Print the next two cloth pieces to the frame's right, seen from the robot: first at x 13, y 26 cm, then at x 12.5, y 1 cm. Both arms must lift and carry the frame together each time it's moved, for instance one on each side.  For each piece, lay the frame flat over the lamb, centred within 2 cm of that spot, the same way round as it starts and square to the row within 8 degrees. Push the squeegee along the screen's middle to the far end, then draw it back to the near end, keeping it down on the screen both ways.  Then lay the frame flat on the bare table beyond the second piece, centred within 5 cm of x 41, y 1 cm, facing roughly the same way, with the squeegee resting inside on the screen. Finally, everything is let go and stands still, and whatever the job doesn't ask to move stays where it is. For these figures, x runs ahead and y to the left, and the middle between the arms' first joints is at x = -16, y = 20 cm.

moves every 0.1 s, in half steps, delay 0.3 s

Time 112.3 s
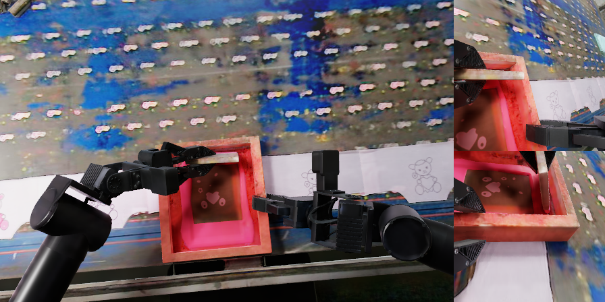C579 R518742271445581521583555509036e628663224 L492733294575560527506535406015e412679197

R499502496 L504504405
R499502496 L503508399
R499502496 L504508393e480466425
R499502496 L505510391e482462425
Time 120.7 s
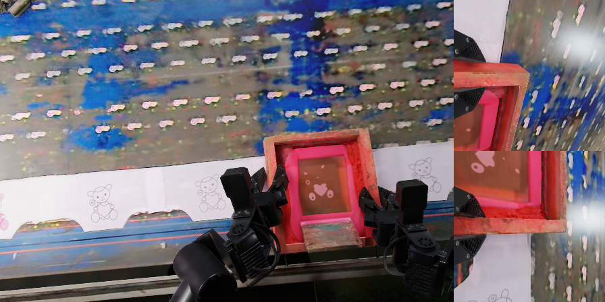C579 R581743276496582557600499509022e644633215 L526741288527571566591458508033e457693178

hold
hold
L500504498
L500504498
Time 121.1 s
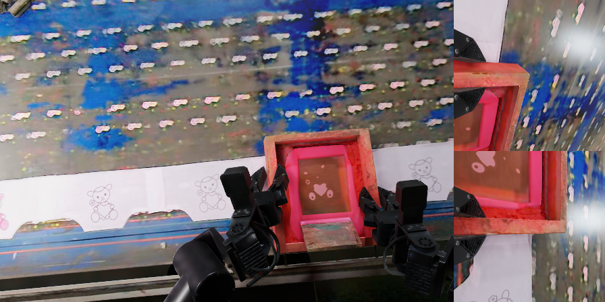C579 R581744276496582557600499509021e644634215 L526741288527570566590458507033e454693180

L500504498
L500504498
L500504498
R498500502502500500524 L500504498
R498500500502500500524 L500504498
R500502498500500502521 L501504496
R505504497498500500509 L501504496
R509504496 L500504498
R507504495 L498504498
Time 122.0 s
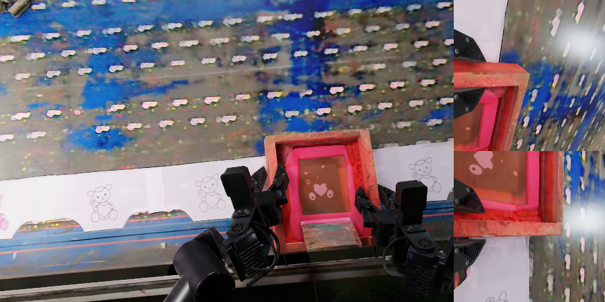C579 R580743276494581558600500509038e644634214 L526741288528570566590458507033e454694181

R507504497 L498504498
R507504497 L500504498
R509478487 L500504498
R508450479 L498504498
R500422457503486494500 L498504498
R491406441509472494500 L498504498
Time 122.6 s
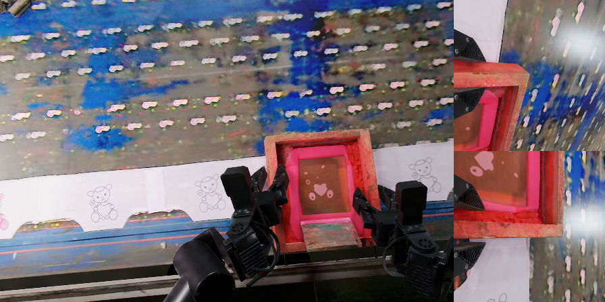C579 R580742276494581558600501510043e644632215 L526741288528570566590458507034e454694181

R484436436516456491500 L500504498
R480470437521444488500 L500504498
R478496443521440486500 L498504498
R479504451523440486500 L498504498
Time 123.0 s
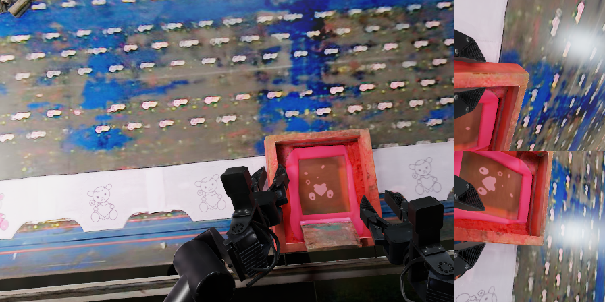C579 R577725270486576564597497525043e644616221 L526741288528570566590458507034e454694181

R480506457525442487500 L498504498
R480506457527442487500 L498504498
R477506461527442487500 L498504498
R477506463527442487500 L500504498
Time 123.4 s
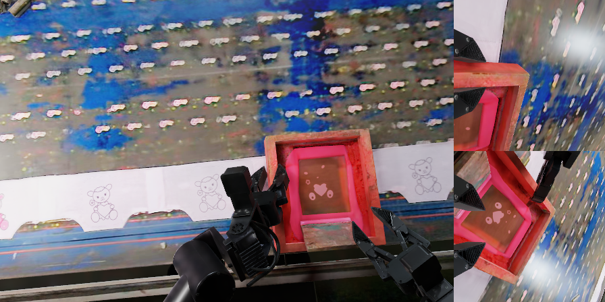C579 R568721259460565565575482564043e643611224 L526741288528570566590458507034e454694181

R475500469529440489500 L500504498
R475500469529442489500e495496517 L498504498
R475506473529442487500e495500515 L498504498
R471510470529440489500 L498504498
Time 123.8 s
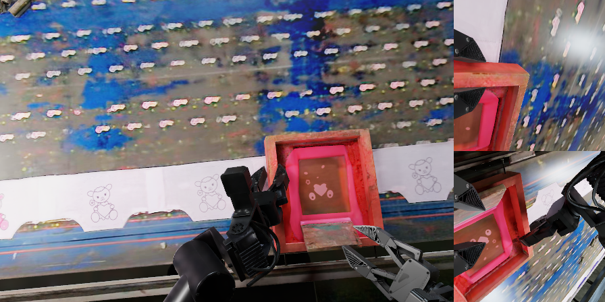C579 R561720250436556554537462584043e643611224 L526741288528570566590458507034e454694181

R483530493520462494500 L498504498
R493550513509486496500 L500504498
R497540524 L500504498
R500524533 L498504498
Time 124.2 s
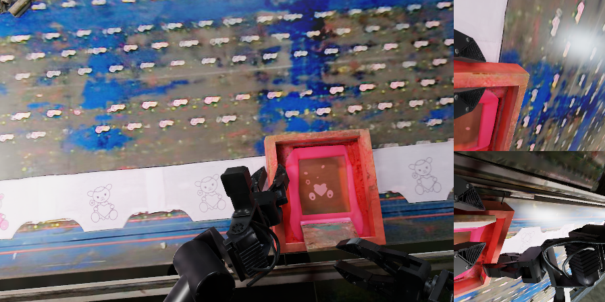C579 R555722242421552533497444582043e643613225 L526741288528570566590458507034e454694181

R502514533 L498504498
R501508535 L498504498
R501502525 L498504498
R501500515 L500504498
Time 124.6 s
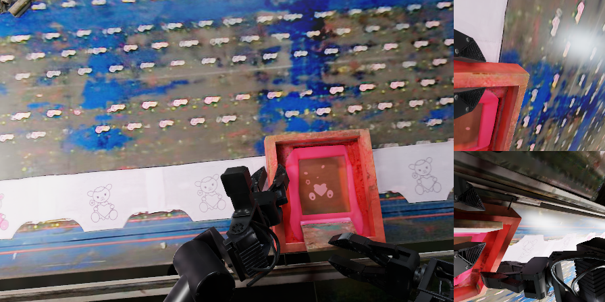C579 R553729245420552530492442581043e644620221 L526741288528570566590458507034e454694181

R502500509 L500504498
R502500509 L498504498
R502500509 L498504498
R503500507 L498504498
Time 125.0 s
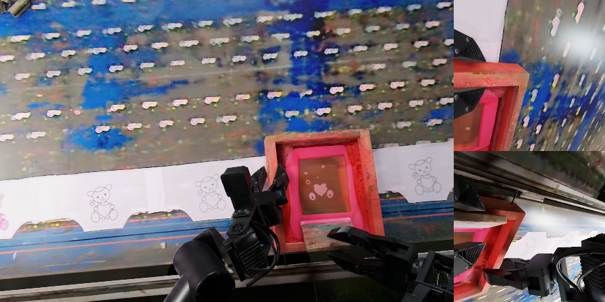C579 R553730248420552530492441581043e644622220 L526741288528570566590458507034e454694181

R505500507 L500504498
R503500505 L500504498
R503500505 L498504498
R503500505 L498504498
R503500505 L498504498
R503500505 L498504498
R501500504 L500504498
L498504498
L498504498
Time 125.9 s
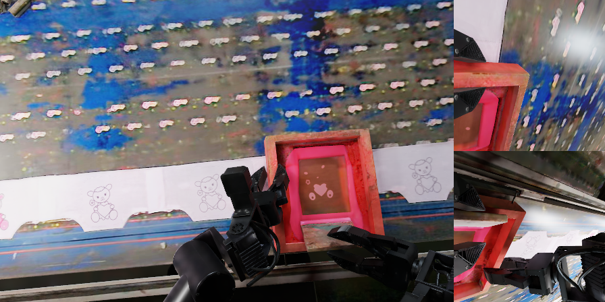C579 R553730248420552531493441581043e644622220 L526741288528570566590458507034e454694181

L500504498
R500500508 L498504498
R499498516 L498504498
R499492518 L498504498
R499488518 L498504498
R499486516 L498504498
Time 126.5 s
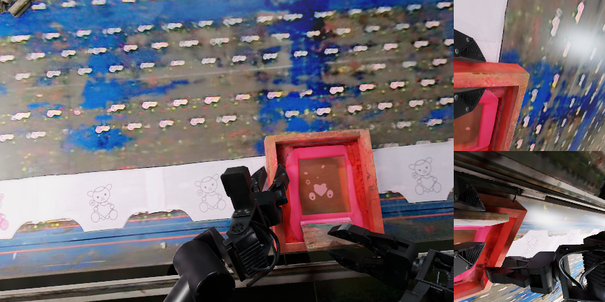C579 R553730249421552531493442581043e644622220 L526741288528570566590458507034e454694181

R497486514496500501500 L498504498
R496490522488500500500 L498504498
R496494532484498499500 L498504498
R498508532488498500500 L498504498
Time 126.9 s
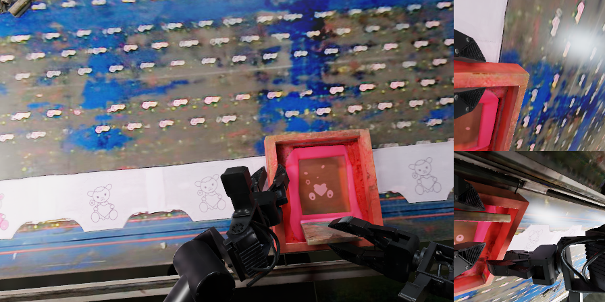C579 R554728253421552531494442581043e644621221 L526741288528570566590458507034e454694181

R499524526488500500500 L500504498
R499530516488502500494 L498504498
R499528514492502500494 L498504498
R500516502486500499476 L498504498
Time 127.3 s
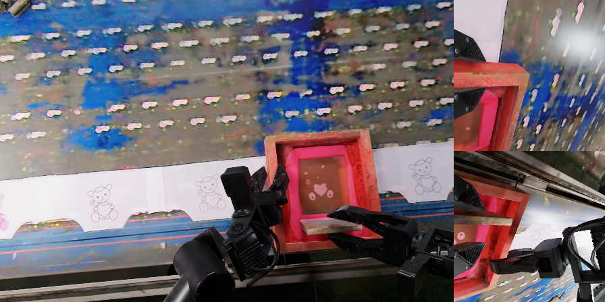C579 R553729257421556524492452587043e644622220 L526741288528570566590458507034e454694181

R501506494480502498478 L498504498
R502500511488500500480 L498504498
R502500523494498499490 L498504498
R502500555500502500495 L498504498
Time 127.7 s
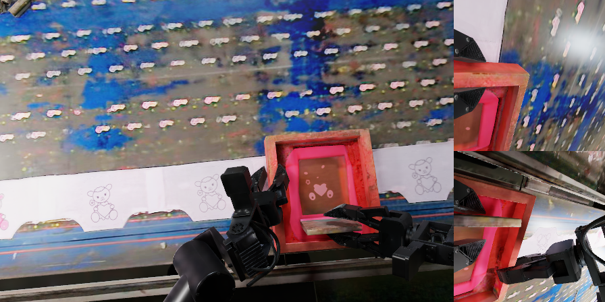C579 R553733258422559518492462592029e644630216 L526741288528570566590458507034e454694181

R500500573 L498504498
R500498594 L501504496
R496496603 L501504496
R493494609e469588494 L501504496
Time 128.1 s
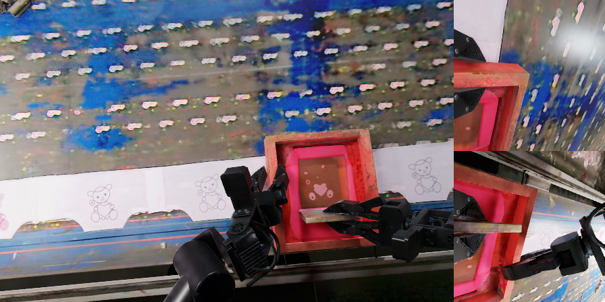C579 R554734264422561514491467594017e643634215 L526741288528570566590458507034e454694181

R489492608e462588507 L499504496
R489492600 L499504496
R490494592 L501504496
R491498566 L501504496
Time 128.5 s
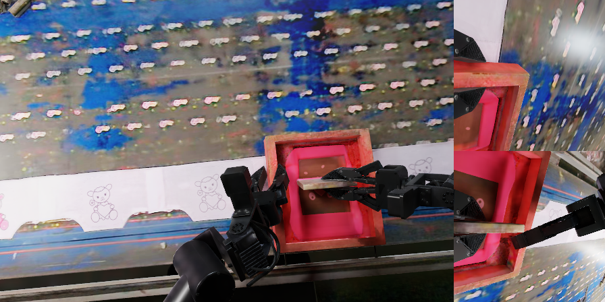C579 R553734282422561514491467594016e639648214 L526741288528570566590458507034e454694181

R494498544 L501504496
R496500520 L501504496
R499502506 L501504496
R500504498 L501504496
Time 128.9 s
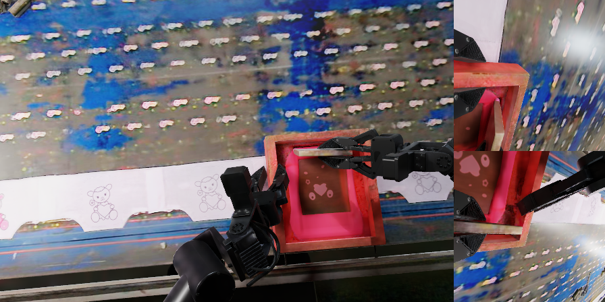C579 R552733298422560516492466594016e633659218 L526741288528570566590458507034e454694181

R500504498 L501504496
R498504498 L501504496
R499502496 L501504496
R499502496 L501504496
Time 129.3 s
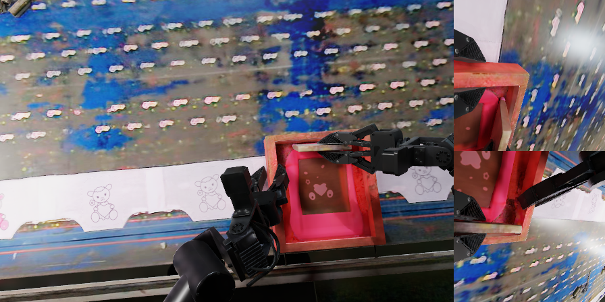C579 R552733300422560516493465593016e632660219 L526741288528570566590458507034e454694181

R499502496 L501504496
R499504496 L501504496
R499504496 L501504496
L501504496
L501504496
L501504496
L501504496
L501504496
L501504496
R501500486 L501504496
R501498472 L501504496
R506496446 L501504496
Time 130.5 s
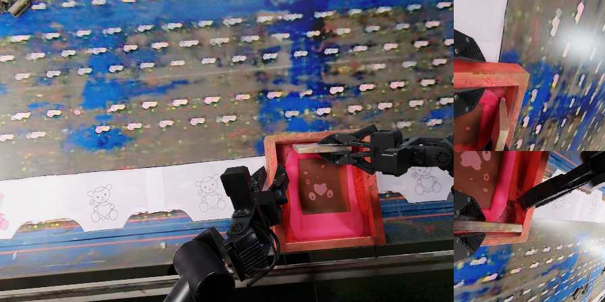C579 R552733299422560516492465593016e632659219 L526741288528570566590458507034e454694181

R509496424 L501504496
R510500408 L501504496
R511502400 L501504496
R512504398 L501504496
